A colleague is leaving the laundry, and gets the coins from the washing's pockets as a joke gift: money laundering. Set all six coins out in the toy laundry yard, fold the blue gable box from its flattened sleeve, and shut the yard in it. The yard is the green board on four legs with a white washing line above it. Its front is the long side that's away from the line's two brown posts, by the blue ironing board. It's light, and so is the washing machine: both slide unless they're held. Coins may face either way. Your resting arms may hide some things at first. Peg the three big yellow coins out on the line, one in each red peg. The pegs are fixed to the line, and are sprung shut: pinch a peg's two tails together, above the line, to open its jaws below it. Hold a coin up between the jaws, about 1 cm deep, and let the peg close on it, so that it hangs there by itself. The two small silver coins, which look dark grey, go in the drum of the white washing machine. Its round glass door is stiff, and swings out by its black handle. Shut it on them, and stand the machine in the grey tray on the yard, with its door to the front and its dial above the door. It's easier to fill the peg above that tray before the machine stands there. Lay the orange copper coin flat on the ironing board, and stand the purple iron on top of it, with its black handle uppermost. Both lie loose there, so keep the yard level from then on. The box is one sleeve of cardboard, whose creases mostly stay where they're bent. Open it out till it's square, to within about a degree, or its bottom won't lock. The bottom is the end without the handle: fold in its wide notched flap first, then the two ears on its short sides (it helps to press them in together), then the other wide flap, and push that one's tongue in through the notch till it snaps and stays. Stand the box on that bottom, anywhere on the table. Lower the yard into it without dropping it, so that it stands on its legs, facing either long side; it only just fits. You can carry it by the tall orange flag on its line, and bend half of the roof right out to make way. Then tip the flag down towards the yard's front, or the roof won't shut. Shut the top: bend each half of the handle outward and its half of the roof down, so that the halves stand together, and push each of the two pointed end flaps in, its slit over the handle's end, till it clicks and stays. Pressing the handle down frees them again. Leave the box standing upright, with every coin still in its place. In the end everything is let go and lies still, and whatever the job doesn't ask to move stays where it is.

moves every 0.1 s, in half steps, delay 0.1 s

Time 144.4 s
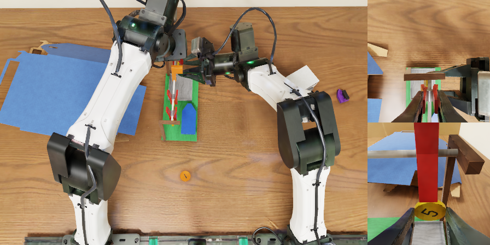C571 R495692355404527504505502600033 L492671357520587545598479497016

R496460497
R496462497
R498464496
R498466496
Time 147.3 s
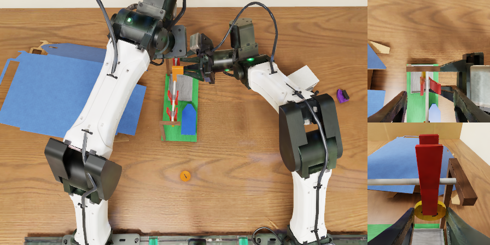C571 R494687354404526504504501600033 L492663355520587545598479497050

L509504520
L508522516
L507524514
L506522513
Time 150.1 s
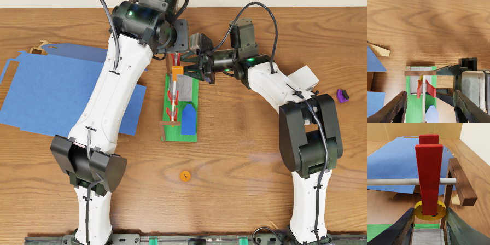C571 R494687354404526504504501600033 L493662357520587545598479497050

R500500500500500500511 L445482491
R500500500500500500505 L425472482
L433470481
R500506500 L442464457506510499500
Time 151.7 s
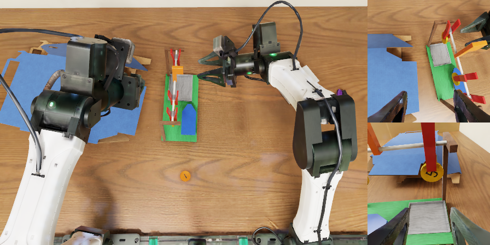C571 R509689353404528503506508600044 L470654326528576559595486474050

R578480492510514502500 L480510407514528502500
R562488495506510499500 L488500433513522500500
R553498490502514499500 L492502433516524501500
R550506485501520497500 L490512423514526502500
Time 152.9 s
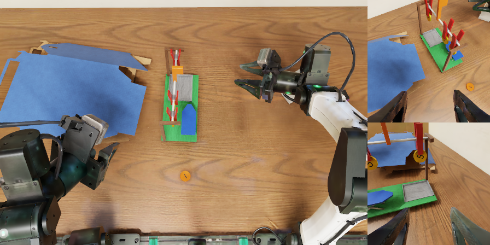C571 R535683346410528533534500594044 L459652292539562568587500450050

R569518492488534494500 L516518488498514496500
R574516492488538494500 L513518490498510496500
R577518490490540494500 L511518490496508495500
R569518492489536496500 L511518490496508495500
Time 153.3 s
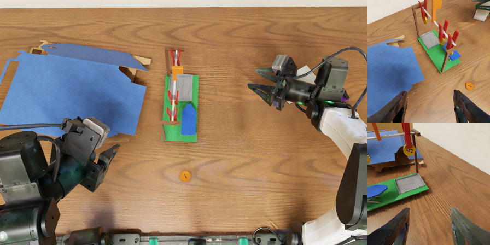C571 R545683342417530547549501587044 L460651292541561568585502447050

R574516494491538495500 L511518490496508495500
R581518488489542496500 L511518490496508495500
R573518490489536496500 L509518491496508495500
R577516490489538496500 L509518491496508495500
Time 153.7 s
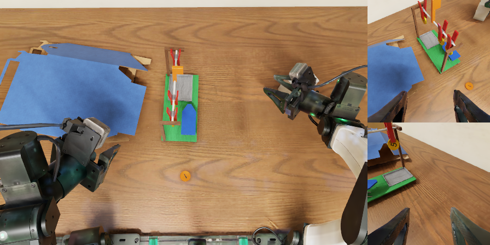C571 R556683339427532561564502577044 L460651292542561567584502446050

R583518487491542495500 L509518491496506497500
R573518490491536495500 L508516489496506497500
R576516488491538495500 L508516489496506497500
R584518485489542496500 L506516490496504497500
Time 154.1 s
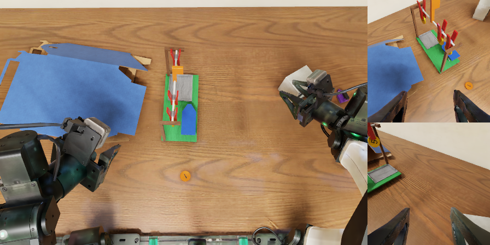C571 R567683336439534572577501564044 L460652292542561567584501446050

R575518486489538496500 L508516489496506497500
R578516487491538495500 L506516490496506497500
R578520487491538495500 L506516490498506496500
R575522486489536496500 L509516491498506496500
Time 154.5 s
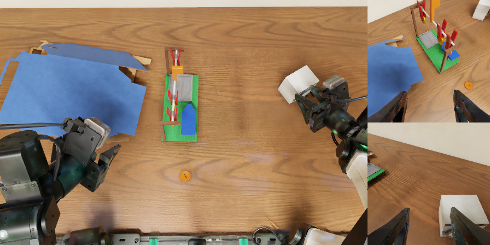C571 R577682333453536581587501550044 L460652292542561567584501446050

R555532498492528497500 L509516491497504495500
R537542509493522499500 L508516489496504495500
R526552512491516500500 L506516490498504496500
R521560512486514502500 L507516492498506496500
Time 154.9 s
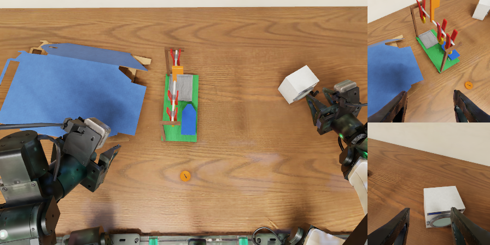C571 R584683332463535586592498540044 L460652292542561567584501445050

R518558509486512502500 L508516489498506496500
R517552508488512503500 L508516489497504495500
R515550508488512503500 L507514492497504495500
R512552507488510503500 L509514491498504496500
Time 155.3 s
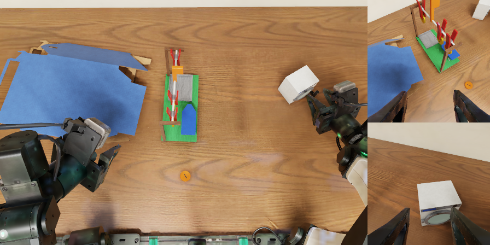C571 R586687334467536587593498536044 L460652292542561567584501445050

R512550507487510502500 L509514491498506496500
R509546505487508502500 L506514490498504496500
R506538504489506501500 L506514490498504496500
R504534503490506502500 L507514492498504496500
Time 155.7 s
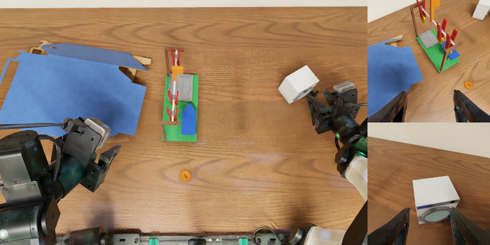C571 R587689334469537588594499534044 L460652292542561567584501445050

R504534503490504502500 L507514492498504496500
R504534503490504502500 L506514490498504496500
R504534503490504502500 L506514490498504496500
R504532503492504502500 L507514492498506496500
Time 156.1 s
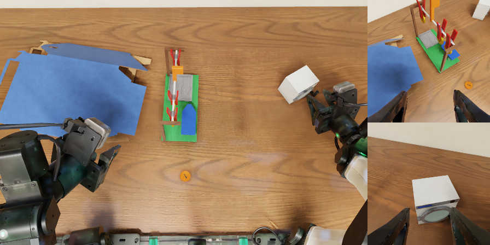C571 R587690334469537588594499534044 L460652292542561567584501445050

R504530503492504502500 L509514491498504496500
R503532501490504502500 L509514491498504496500
R503532501490504502500 L506514490498504496500
R503532501490504502500 L505514491
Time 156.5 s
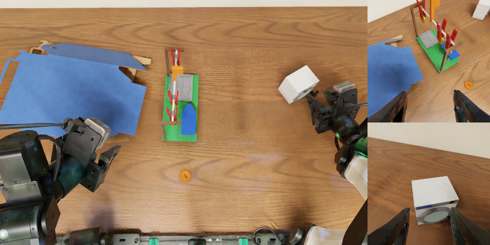C571 R588689335469536588594499534044 L460652292542561567584501445050

R503532501490504502500 L506514490498504496500
R503532501489504501500 L507514492498504496500
R503532501489504501500 L507514492498504496500
R503526501492504502500 L506514490498504496500
R500524500492504502500 L506514490498504496500
R500524500492502502500 L509514491498506496500
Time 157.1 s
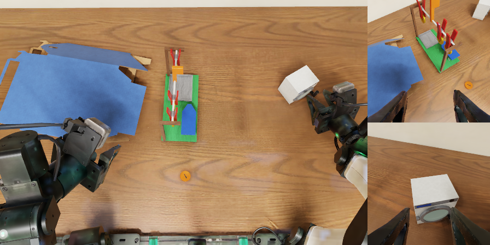C571 R588690335470537588594499533044 L460652292542561567584501445050

R501524502492502502500 L509514491498504496500
R503522501494502501500 L507514492498504496500
R503522501494502501500 L506514490498504496500
R501520502494502501500 L506514490498504496500
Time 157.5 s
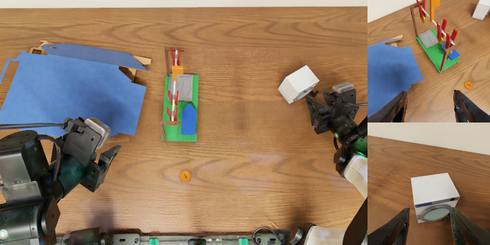C571 R588691335469538587594500533044 L460652292542561567584501445050

R501520502494502501500 L507514492498506496500
R503520501494502501500 L507514492498504496500
R503520501494502501500 L509514491498504496500
R503520501494502501500 L506514490498504496500
R501520502494502501500 L506514490498504496500
R506520508494492501540 L506514490498504496500
R510516513496484500540 L509514491498506496500
R513504518499476498529 L509514491498504496500
R514486520506480495511 L507514492498504496500
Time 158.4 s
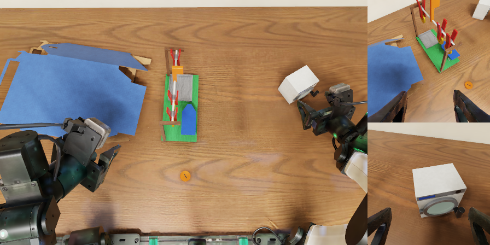C571 R587696335465542584593505536085 L460652292542561567584501445050

R511482519510478493505 L506514490498504496500
R511486519509476496500 L506514490498504496500
R516490519507474497500 L507514492498504496500
R514488520509476496500 L507514492498504496500
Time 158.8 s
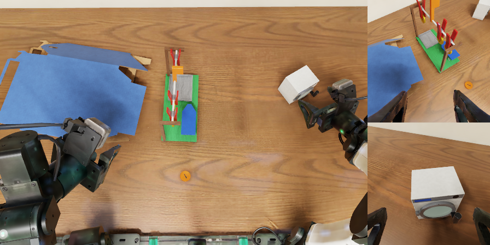C571 R589695336458542580589505545092 L460652292542561567584501445050

R510484515511482495500 L506514490498504496500
R508484512511488495500 L506514490498506496500
R506488508507492497500 L509514491498506496500
R508492507505494497500 L509514491498504496500
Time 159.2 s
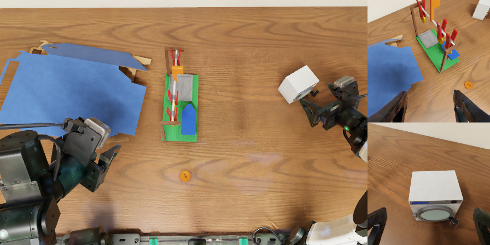C571 R589695338452541578586503551092 L460652292542561567584501445050

R510492506504496498500 L507514492498504496500
R511492508 L506514490498504496500
R511492508 L506514490498504496500
R511492508 L507514492498504496500
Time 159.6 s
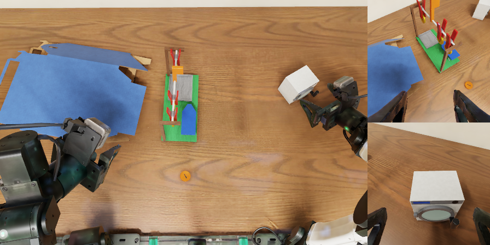C571 R589695338452541577585503552092 L460652292542561567584501445050

R511492508 L509514491498504496500
R511492508 L508514489498504496500
R511492508 L506514490498504496500
R511492508 L505514491498504496500
R511492508 L507514492498504496500
R507494506 L509514491498504496500
R504498503 L507514492498504496500
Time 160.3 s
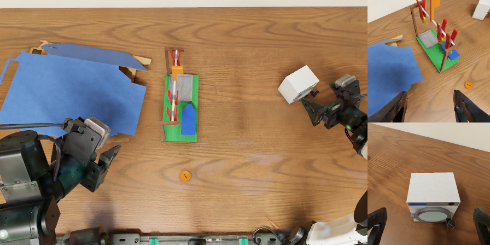C571 R590694338452541578585502552092 L460652292542561567584501445050

L506514490498504496500
L506514490498504496500
L507514492498504496500
L509514491498506496500
L506514490498504496500
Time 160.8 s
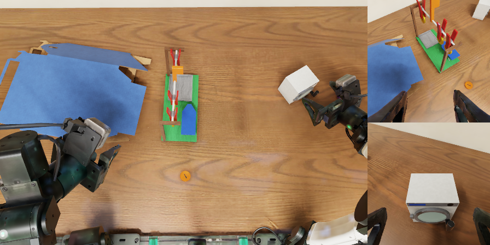C571 R590694339451540577585501553092 L460652292542561567584501445050

L507514492498504496500
L507514492498504496500
L509514491498504496500
L507514492498504496500
L506514490498504496500
R496510511 L506514490498504496500
R492522521 L507514492498504496500
R487528528 L507514492498504496500
R482528528 L507514492498504496500
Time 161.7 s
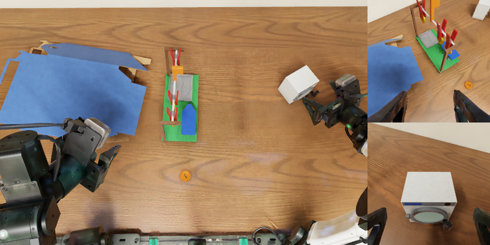C571 R591697340451539578585501553092 L460652292542561567584501445050

R479524530 L506514490498504496500
R482524528 L506514490498506496500
R488516521 L509514491498506496500
R490514520 L509514491498504496500
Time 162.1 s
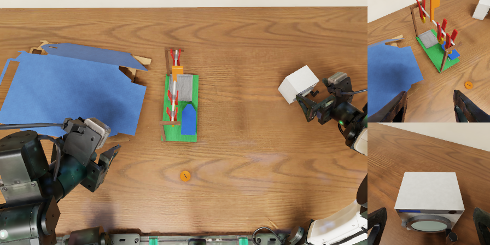C571 R588700344450539577584501554092 L460652292542561567584501445050

R491512522 L509514491498504496500
R488514521 L506514490498504496500
R490512516 L505514491498504496500
R492510515 L506514490498504496500
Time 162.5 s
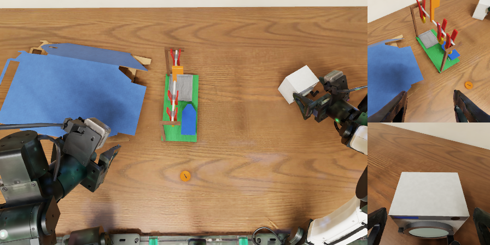C571 R587702346450539577584501554092 L460652292542561567584501445050

R491510518 L509514491498504496500
R489512519 L509514491498504496500
R489514519 L506514490498504496500
R492508515 L505514491498504496500
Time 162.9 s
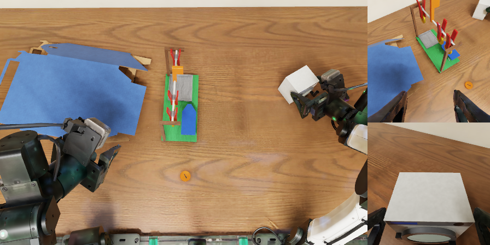C571 R586703347450539577584501554092 L460652292542561567584501445050

R494504512 L506514490498504496500
R495502509 L509514491498504496500
R495502509 L509514491497504495500
R495502509 L506514490498504496500
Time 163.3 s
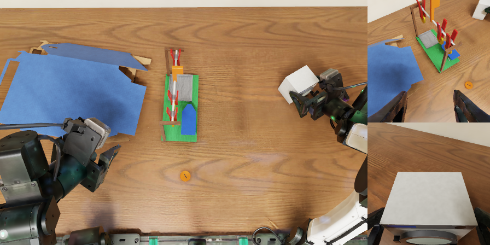C571 R586704348450540577584502554092 L460652292542561567584501445050

R494502507 L506514490498504496500
R494500507 L507514492498506496500
R496502506 L509514491498504496500
R497502504 L509514491498504496500
R497500504 L506514490497504495500
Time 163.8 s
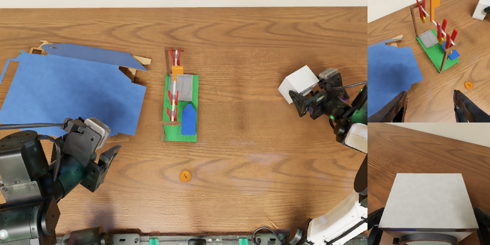C571 R586704349451540577585502553092 L460652292542561567584501445050

R497500504 L505514491498504496500
R497500504 L509514491498506496500
R497502504 L509514491498504496500
R497500504 L509514491498504496500
L506514490498504496500
L505514491498504496500
L506514490498504496500
L509514491498504496500
L509514491498504496500
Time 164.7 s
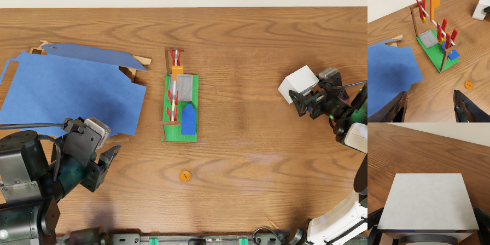C571 R585704349451540577585502553092 L460652292542561567584501445050

L506514490498504496500
L505514491498504496500
L506514490498504496500
L509514491497504495500
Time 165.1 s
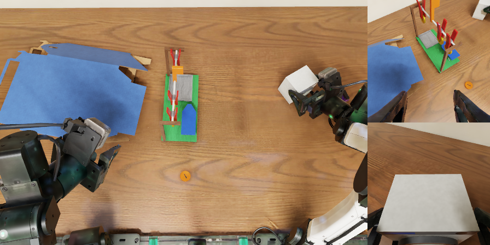C571 R585704349452540578585502552092 L460652292542561567584501445050

L509514491498504496500
L507514492498504496500
R499500498500500500493 L506514490498504496500
R499500498500500500493 L506514490498504496500
R499500498500500500486 L507514492498506496500
R499500498500500500486 L509514491498504496500
R499502498500500500486 L509514491498504496500
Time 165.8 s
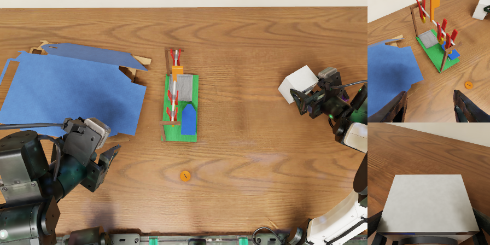C571 R585704349452540578585501552079 L460652292542561567584501445050

R499502498500500500486 L506514490497504495500
R499502498500500500493 L505514491498504496500
R499502498500500500493 L509514491498506496500
R499502498500498500493 L509514491498504496500
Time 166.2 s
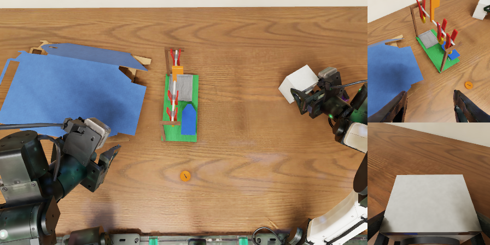C571 R585704349452540578585501552076 L460652292542561567584501445050

L509514491498504496500
L506514490497504495500
L505514491498504496500
L507514492498504496500
L509514491498504496500
R499472498 L508514489497504495500
R499442498 L506514490498504496500
R484414499502492499490 L507514492498504496500
R470388507507484497490 L507514492498506496500
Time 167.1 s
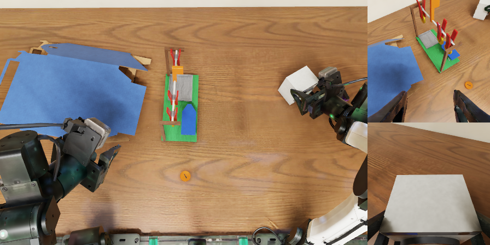C571 R585703348451544575585506552077 L460652292542561567584501445050

R446390517516472492490 L506514490498504496500
R424406518520460491490 L509514491498504496500
R434434511517464494490 L509514491497504495500
R430448507515462495490 L506514490498504496500
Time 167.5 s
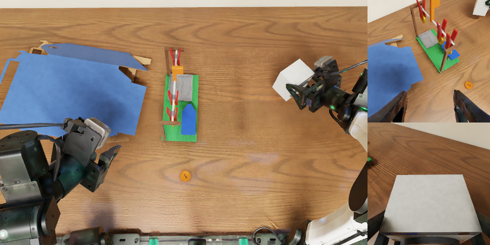C571 R576694348442546568578507562076 L460652292542561567584501445050

R424450507515458495490 L506514490498504496500
R435456507516464497490 L507514492498506496500
R429460509516460497490 L507514492498504496500
R425472505508458498490 L509514491498504496500
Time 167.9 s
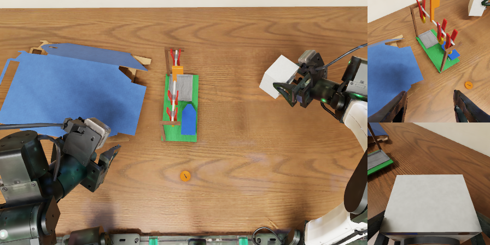C571 R566690349432547557566504575076 L460652292542561567584501445050

R435474507511464499490 L509514491497504495500
R430468507515460499490 L506514490498504496500
R425468505512458501490 L506514490498504496500
R435470507512464501490 L507514492498504496500
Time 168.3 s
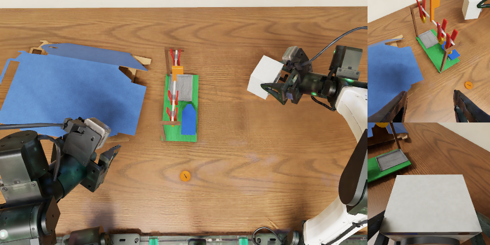C571 R555689349424549543552506585076 L460652292542561567584501445050

R428470507514462502490 L507514492498504496500
R423468506510458502490 L507514492498504496500
R435470507512464503490 L506514490498504496500
R428470507515462504490 L506514490498504496500
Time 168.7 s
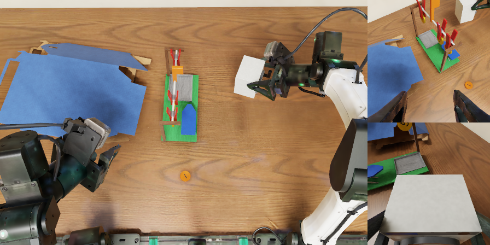C571 R544688349418551527535507594076 L460652292542561567584501445050

R425470505512460506490 L509514491498506496500
R435472507512466506490 L509514491498504496500
R427478506514468507490 L509514491498504496500
R422480504510472506490 L506514490498504496500
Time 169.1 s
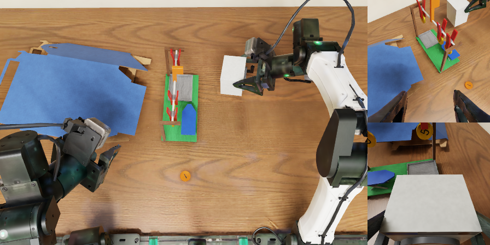C571 R532687349415552511516505599076 L460652292542561567584501445050

R428482503507476506490 L505514491498504496500
R426488502504482505490 L506514490498504496500
R428494503504488505490 L509514491497504495500
R427500506504494503490 L509514491498504496500
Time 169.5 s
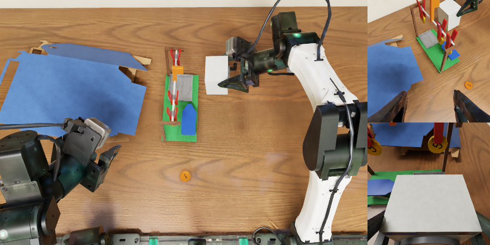C571 R521687349415552503505503600076 L460652292542561567584501445050

R432504506 L508514489498504496500
R450504502494502501490 L506514490498504496500
R466516498488504499490 L505514491498504496500
R475524499488504499490 L507514492498504496500
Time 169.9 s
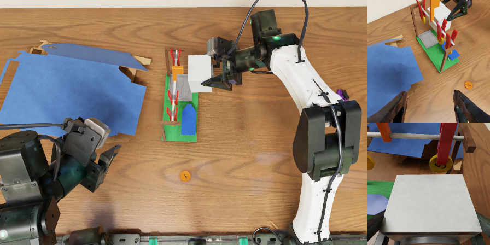C571 R511687350415552502501498600076 L460652292542561567584501445050

R482526500491504500490 L509514491498504496500
R487526495492502502490 L509514491497504495500
R492526493492502502490 L506514490498504496500
R494528492492502502490 L506514490498504496500
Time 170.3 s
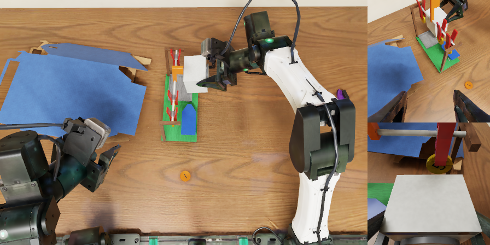C571 R508690351415553503503499600076 L460652292542561567584501445050

R494528492492502502490 L507514492498504496500
R491528491492500502490 L507514492498506496500
R491526491492500502490 L507514492498504496500
R494522492492500502490 L509514491498504496500
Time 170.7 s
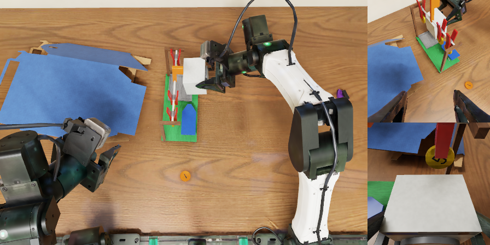C571 R508693351415553503503499600076 L460652292542561567584501445050

R496516491492500502490 L509514491497504495500
R497512493494500501490 L506514490498504496500
R497508493495500503490 L506514490498504496500
R497508493495500503490 L507514492498504496500
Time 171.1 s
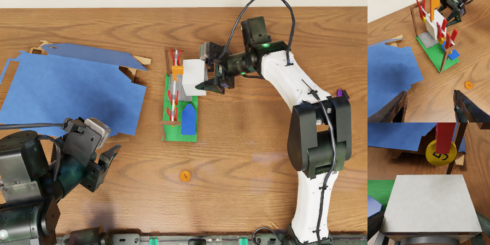C571 R508694351415553503503500600076 L460652292542561567584501445050

R496508491495500503490 L507514492498504496500
R496508491495500503490 L507514492498504496500
R496506491493500503490 L506514490498504496500
R497504493495500503490 L506514490498504496500
R495504494495500503490 L509514491498506496500
